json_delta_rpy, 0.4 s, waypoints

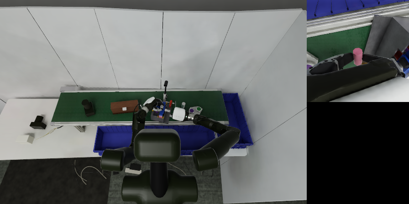R 415 -140 73, 46 14 -88, 10 97 20, 15, tips -4 128 169, -7 163 174, -15 118 112, -34 121 109, -54 124 107. L 459 -39 126, -15 -84 -53, 98 -19 1, 23, tips 5 132 166, 8 175 171, 20 125 109, 38 127 108, 58 129 106. Camera -161 9 1270, 51 2 -86, -1 -100 -2

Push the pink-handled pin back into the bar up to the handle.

{"right": {"position": {"x": -66.4, "y": 31.9, "z": 45.1}, "rotation": {"roll": 11.1, "pitch": -1.8, "yaw": -3.3}, "grip": 0.00, "thumb": {"thumb_x": 0.0, "thumb_y": -0.1, "thumb_z": 0.1}, "little": {"little_x": 0.0, "little_y": 0.0, "little_z": -0.1}}, "left": {"position": {"x": 0.1, "y": 0.1, "z": 0.2}, "grip": 0.00, "thumb": {"thumb_x": 0.0, "thumb_y": -0.5, "thumb_z": 0.2}, "index": {"index_x": 0.0, "index_y": -0.3, "index_z": -0.1}}}
